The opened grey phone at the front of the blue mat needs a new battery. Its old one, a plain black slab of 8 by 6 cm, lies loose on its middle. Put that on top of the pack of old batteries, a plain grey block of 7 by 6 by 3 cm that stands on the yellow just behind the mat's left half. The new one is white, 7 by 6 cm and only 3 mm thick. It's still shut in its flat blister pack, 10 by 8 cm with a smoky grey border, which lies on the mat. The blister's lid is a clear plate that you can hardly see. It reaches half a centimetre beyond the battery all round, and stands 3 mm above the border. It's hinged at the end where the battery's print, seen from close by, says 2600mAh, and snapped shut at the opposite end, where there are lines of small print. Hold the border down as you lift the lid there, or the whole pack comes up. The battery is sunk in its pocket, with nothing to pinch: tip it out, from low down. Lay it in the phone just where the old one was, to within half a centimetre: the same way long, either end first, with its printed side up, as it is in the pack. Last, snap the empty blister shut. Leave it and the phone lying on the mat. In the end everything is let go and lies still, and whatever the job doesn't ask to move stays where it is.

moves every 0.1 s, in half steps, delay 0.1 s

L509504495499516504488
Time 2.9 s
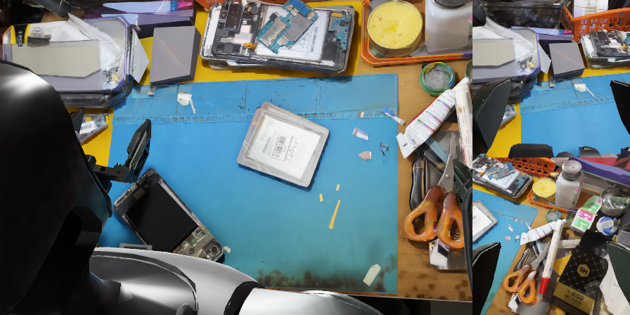C567 R526635296476557578596503527082e520633232 L427660321526529592596498473082e407644234

L521506489499530508488
L524510485497540510494
L524508485497540508500
L524508485497542508500
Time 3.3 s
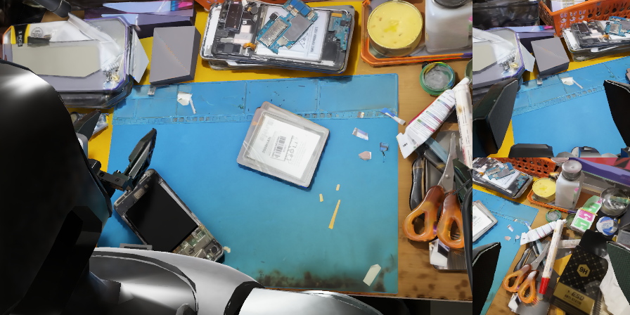C567 R526635296476557578596503527082e520633232 L430661319541532586590503456070e403643235

L524510485497542510500
L524510483497540510500
L522510483497540510500
L522510483497540510500
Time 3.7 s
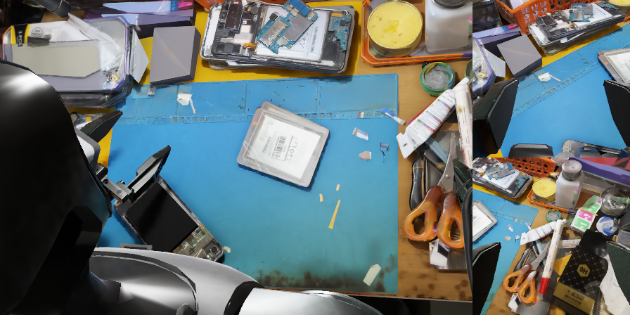C567 R526635296476557578596503527082e520633232 L436662316562536570573508432070e395642240

L520510485497542510500
L520510483497540508500
L518510482497540508500
L516510480497542510500e467488541
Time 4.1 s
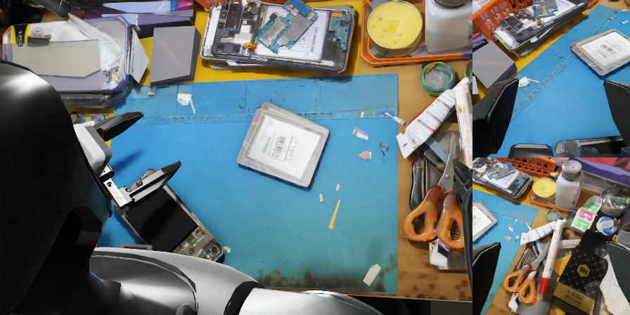C567 R526635296476557578596503527082e520633232 L440664313574541554555511417070e390641245

L514510480497542510500e469488544
L512510480495542511500
L510510481495540509500
L505508479495540511500
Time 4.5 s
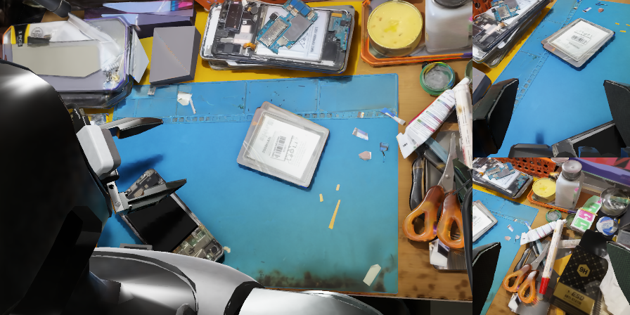C567 R526635296476557578596503527082e520633232 L443665310583546532530512405070e385640253

L501508480497540510500
L497506480497540510500
L495506480497542510500
L491506479498542512500
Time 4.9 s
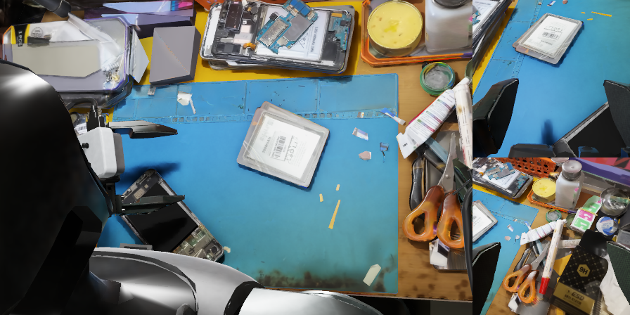C567 R526635296476557578596503527082e520633232 L444666305585552506500512401070e383638261

L487506479498540512500
L483506480498540512500
L479504480498540512500
L477504481498540512500
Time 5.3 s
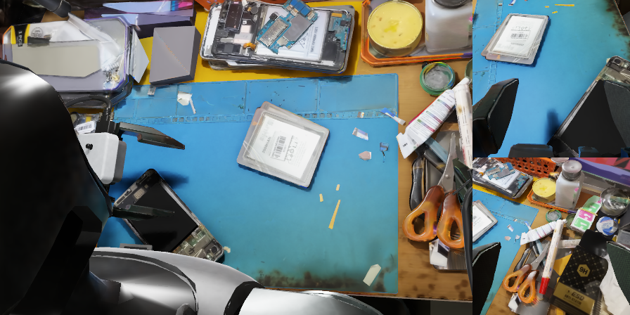C567 R526635296476557578596503527082e520633232 L443667301581557486476510403070e382637267

L475504481498540512500
L476504483500540512500
L476506483500540512500
L476506485500538512500e495474543
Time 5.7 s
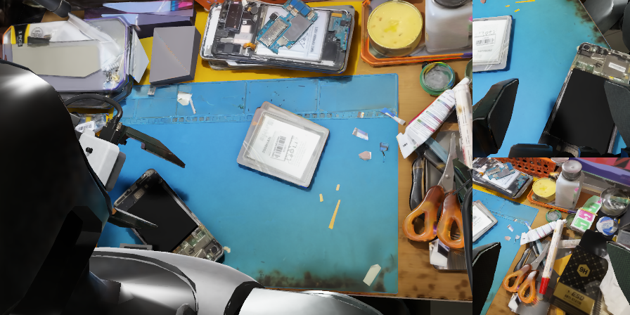C567 R526635296476557578596503527082e520633232 L440668297571561465451506413070e382636273

L478506489499534510500e493470541
L482502488497526508500
L489504489497522504500
L485506496499522506500
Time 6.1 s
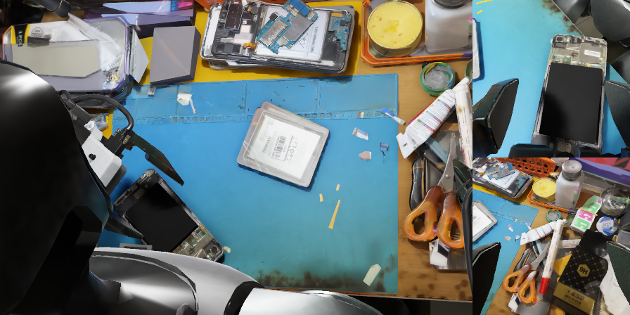C567 R526635296476557578596503527082e520633232 L437669293558564450434502425070e382633280

L484508500501524508500e506486531
L486506504503516506500e502478528
L490502503501506504500
L499498504
